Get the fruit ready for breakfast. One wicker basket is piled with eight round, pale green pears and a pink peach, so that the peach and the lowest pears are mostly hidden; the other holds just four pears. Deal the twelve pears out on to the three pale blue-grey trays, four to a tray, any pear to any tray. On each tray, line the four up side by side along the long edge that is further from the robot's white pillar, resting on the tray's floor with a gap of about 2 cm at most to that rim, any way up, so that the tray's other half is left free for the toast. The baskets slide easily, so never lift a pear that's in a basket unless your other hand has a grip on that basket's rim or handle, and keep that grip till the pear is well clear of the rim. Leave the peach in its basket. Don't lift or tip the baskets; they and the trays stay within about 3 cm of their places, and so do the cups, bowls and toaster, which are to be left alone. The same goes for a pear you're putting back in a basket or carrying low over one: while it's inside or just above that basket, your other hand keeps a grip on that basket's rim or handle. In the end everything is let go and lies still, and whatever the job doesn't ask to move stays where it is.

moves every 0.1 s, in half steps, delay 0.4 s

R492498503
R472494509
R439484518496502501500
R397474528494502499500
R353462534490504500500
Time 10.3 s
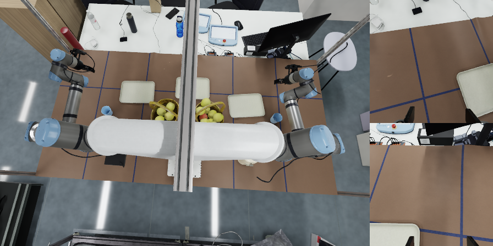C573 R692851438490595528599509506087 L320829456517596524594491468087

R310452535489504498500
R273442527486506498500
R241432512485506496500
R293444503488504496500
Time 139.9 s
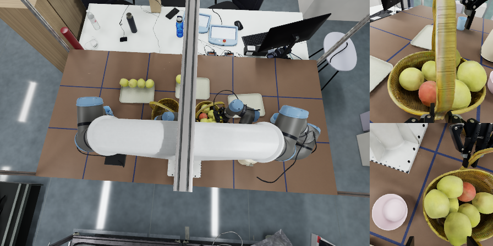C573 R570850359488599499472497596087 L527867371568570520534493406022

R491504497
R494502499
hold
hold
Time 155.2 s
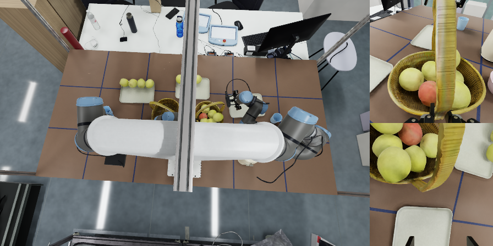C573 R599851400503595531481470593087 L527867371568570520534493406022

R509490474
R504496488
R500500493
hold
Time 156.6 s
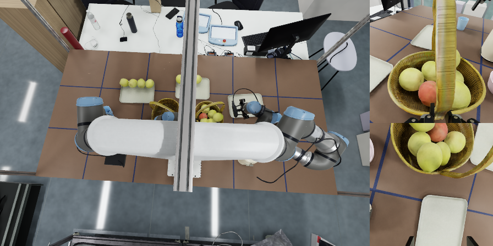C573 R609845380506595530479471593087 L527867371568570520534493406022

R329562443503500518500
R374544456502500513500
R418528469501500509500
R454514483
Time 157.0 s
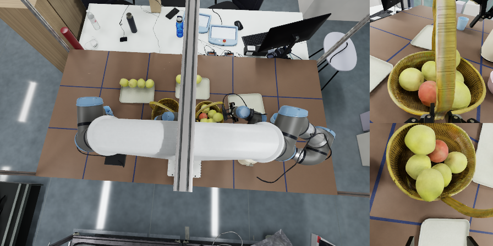C573 R592853377501595532480468593087 L527867371568570520534493406022

R477508492
R491504497
R494502499
hold
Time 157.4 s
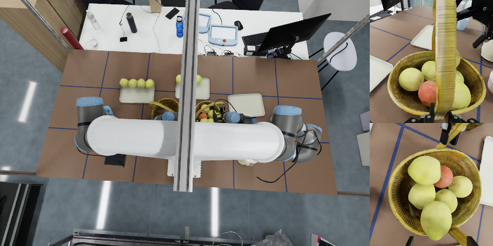C573 R573860371494594534482466592087 L527867371568570520534493406022

hold
hold
hold
hold
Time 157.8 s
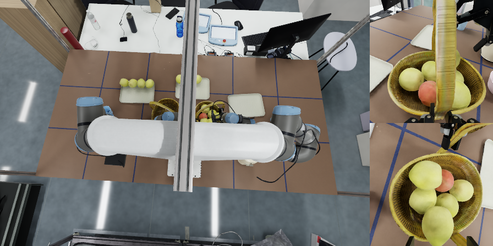C573 R570861370493594534482466592087 L527867371568570520534493406022

hold
R502510503
R500522507
R500534510
R498540514
R498544514
R498540514
R498542514
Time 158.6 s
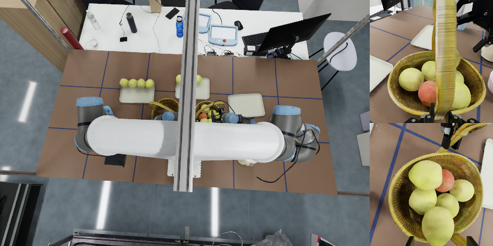C573 R570862370494594534482466592087 L527867371568570520534493406022

R496542515
R496544515
R494544516
R495546518
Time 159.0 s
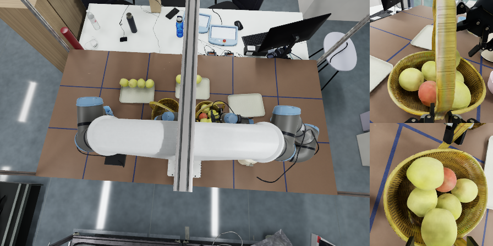C573 R570867372494594534482466592087 L527867371568570520534493406022

R495544518
R496534512500500500460
R497522509500500500460
R498512504500500500460
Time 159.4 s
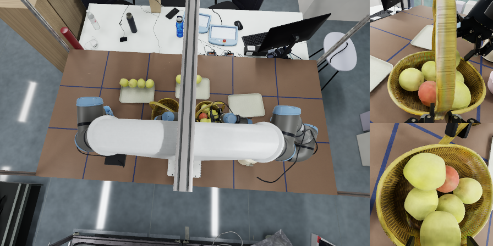C573 R570873374494594534482466592087 L527867371568570520534493406022

R500504503
R498500501500500500460
R498500501500500500460
R501456487500500500460
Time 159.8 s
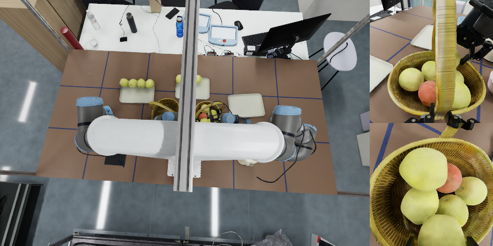C573 R570877375494594534482466592087 L527867371568570520534493406022

R505412472500500500460
R542382480494516502490
R579370491487530506490
R611366506481544508490
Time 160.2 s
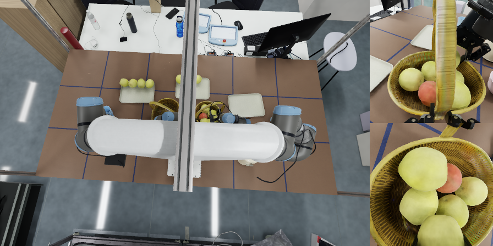C573 R569877375494594534482466592069 L527868371568570520534493406022

R596398509483538507490
R607398513481542508490
R614398516480544509490
R629388520478550510490
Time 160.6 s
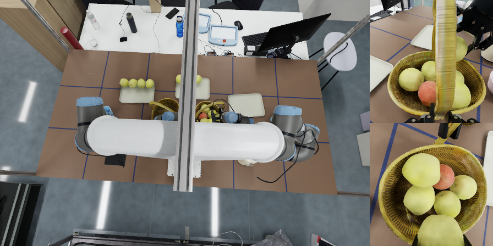C573 R573866374495595532487468594069 L527868371568570520534493406022

R638378523475554510490
R609404517481544508490
R612402517480544509490
R615398518480546509490
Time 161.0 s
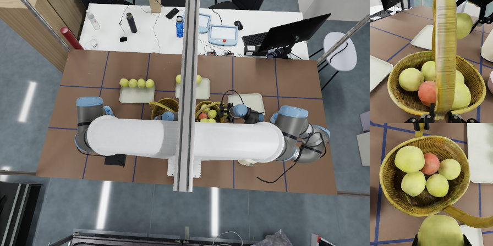C573 R586853376496597525505475597069 L527868371568570520534493406022

R627388521478552510490
R602410517481542508490
R570434510487530506490
R538460505493516505490
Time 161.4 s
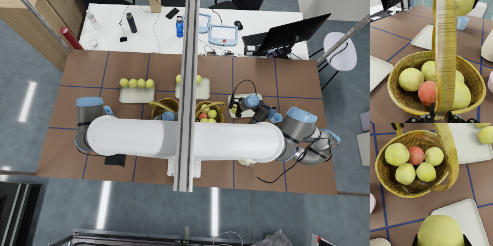C573 R601840378497599517525485596069 L527868371568570520534493406022

R518480502497508502490
R507490500
R502494499
hold
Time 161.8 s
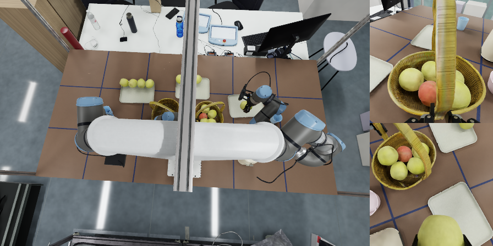C573 R614830381496599509542493590069 L527868371568570520534493406022

hold
hold
hold
hold
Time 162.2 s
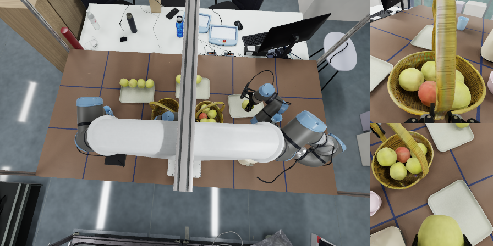C573 R616828381496600508545494589069 L527868371568570520534493406022

R498506504
R495518518
R489534537498504501490
R482556561497506502490
R471576588497510502490
R460596613495512503490
R448612636493516505490
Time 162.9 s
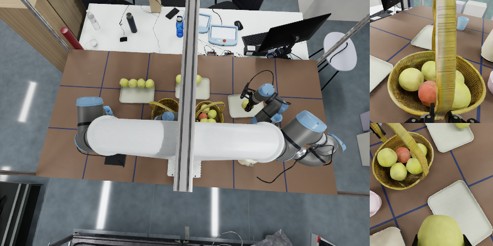C573 R615828381496600509544494589069 L527868371568570520534493406022

R436626654492518503490
R422634669491520504490
R410638679491520504490
R398638686489522505490
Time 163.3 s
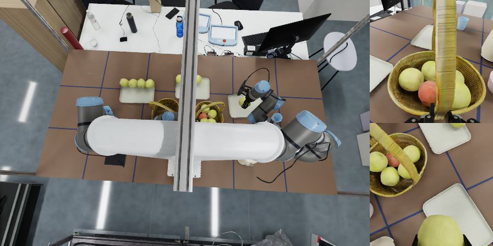C573 R612836391495600508548496588069 L527868371568570520534493406022

R387636688489522505490
R376630686489524505490
R368622682489524505490
R361610672489524505490
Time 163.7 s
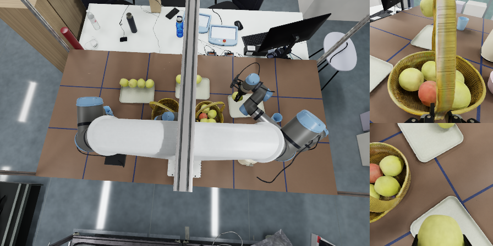C573 R603852411494600505554499584069 L527868371568570520534493406022

R357598663489524505490
R357584648488524504490
R358570633488522504490
R364556616490522502490
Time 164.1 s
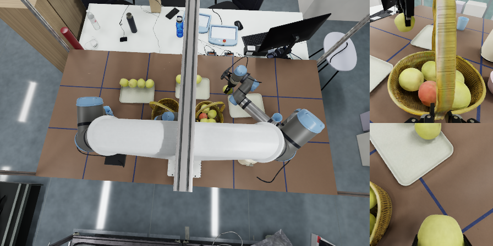C573 R589868433492600501562504578069 L527868371568570520534493406022

R373544601490520502490
R383532584491518501490
R396524568492516503490
R411516554492514503490
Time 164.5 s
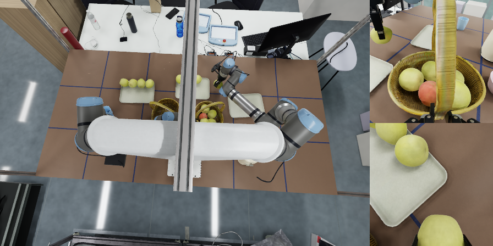C573 R574878450490600498569508572069 L527868371568570520534493406022

R428512540494510502490
R448508527496508501490
R467504516
R481502508
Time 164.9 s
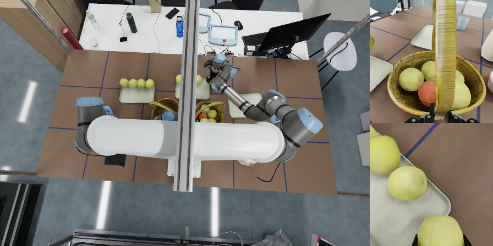C573 R558883463489599494575512566069 L527868371568570520534493406022

R491502504
R494500502
hold
hold
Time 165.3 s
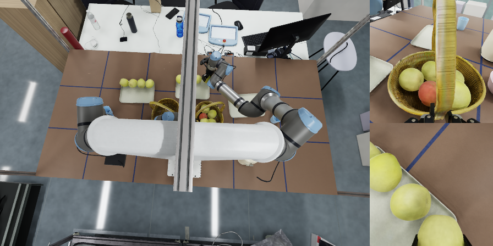C573 R551884467488599493577513563069 L527868371568570520534493406022

hold
hold
hold
hold
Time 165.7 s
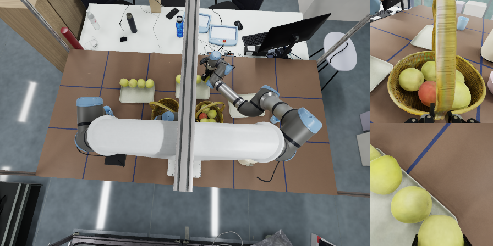C573 R550884467489599493577514562069 L527868371568570520534493406022

R503512500
R501524502
R501536502
R501542502
R501534502500500500518
R501524502500500500518
R501514502500500500518
R501506502500500500518
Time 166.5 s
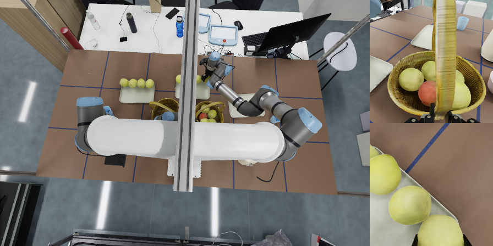C573 R550886467488599492577514562069 L527868371568570520534493406022

R508456504500500500517
R516408509
R537378479504484502500
R565364450509470503500
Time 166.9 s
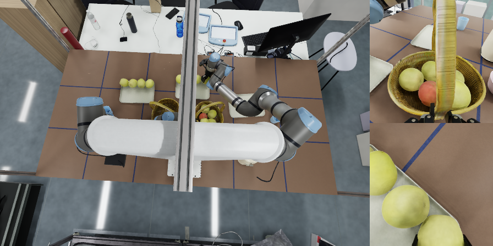C573 R550890468488599492577514562077 L527868371568570520534493406022

R581364420512456504500
R569396428512462504500
R575396416512456504500
R580396408515454504500
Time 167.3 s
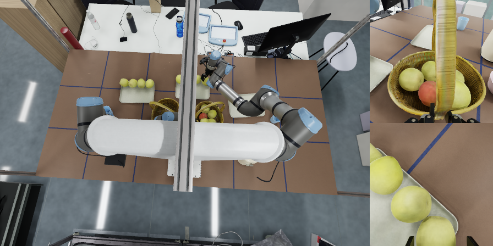C573 R551882467488599492576514564087 L527868371568570520534493406022

R586386396515448504500
R571410416512458504500
R574404410512454504500
R579400406515452504500
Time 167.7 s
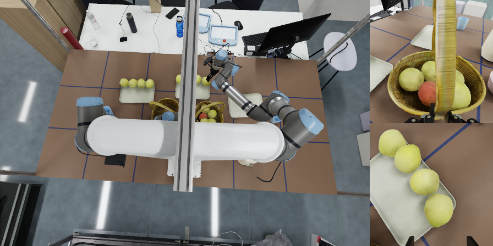C573 R559868458487599495563512577087 L527868371568570520534493406022

R586388396515446504500
R571410416512458504500
R574404410512456504500
R576400406515452504500
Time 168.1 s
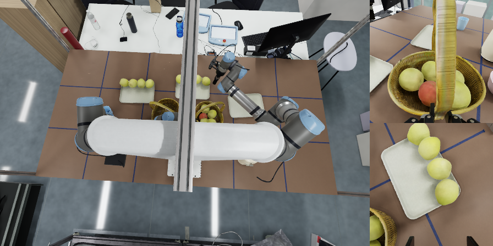C573 R567856447486599498547508588087 L527868371568570520534493406022

R583388396515448504500
R568410416512458504500
R572404411512454504500
R576400406515452504500
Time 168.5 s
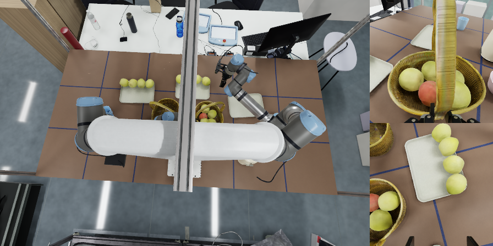C573 R576844436484599501528504596087 L527868371568570520534493406022

R560420424512462504500
R544442445508472501500
R528466466506484501500
R517482483503492500500
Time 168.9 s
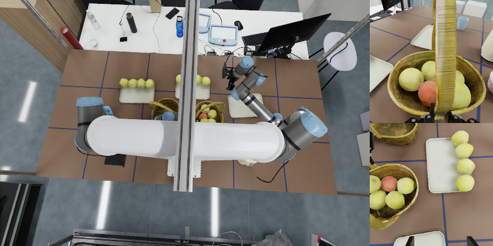C573 R584832425482598503508498600087 L527868371568570520534493406022

R511492492
R508496497
R506498498
hold
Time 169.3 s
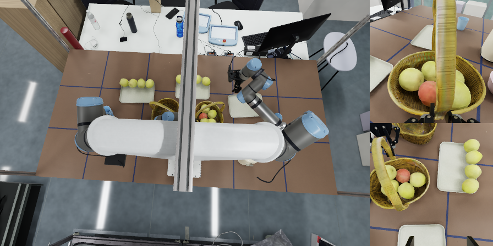C573 R589825418480598505495494600087 L527868371568570520534493406022

hold
hold
hold
hold
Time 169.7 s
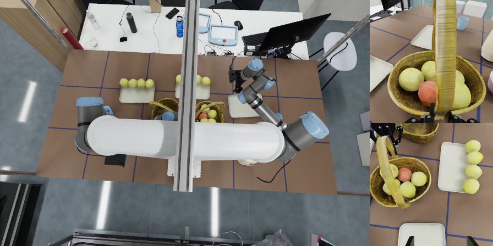C573 R591824417480598505493494600087 L527868371568570520534493406022

R498508494
R495528472503496498500
R491556438508488497500
R485580398513480498500
R479594358519474499500
R472590327524470503500
R465572303527470508500
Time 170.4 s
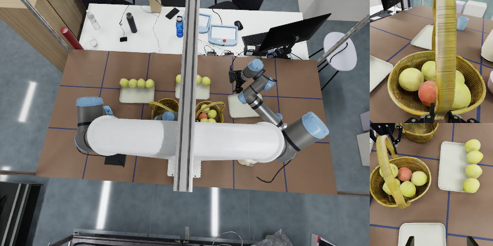C573 R591825416480598505494493600087 L527868371568570520534493406022

R459542290529470514500
R454506291528474519500
R453472303527476525500
R455448327524482527500
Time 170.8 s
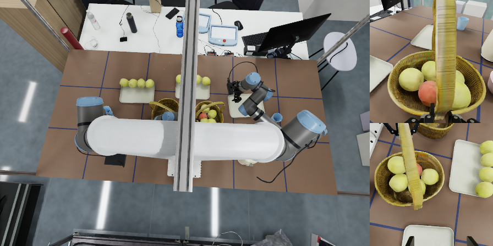C573 R590834404481598509486488598087 L527868371568570520534493406022

R459438358518486526500
R467442396512490521500
R478456433507494514500
R485472461504496509500
